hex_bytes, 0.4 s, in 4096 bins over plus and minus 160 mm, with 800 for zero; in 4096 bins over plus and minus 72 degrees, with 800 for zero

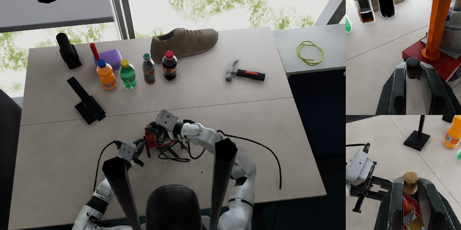R -80 842 371, -84 45 31, 34 -2 94, 14. L -124 968 366, 48 25 84, 87 2 -50, 13. Camera 1047, -1 90 44, 100 1 0

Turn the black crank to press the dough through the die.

82A8D8855800800800FFF800800800800800800FFF
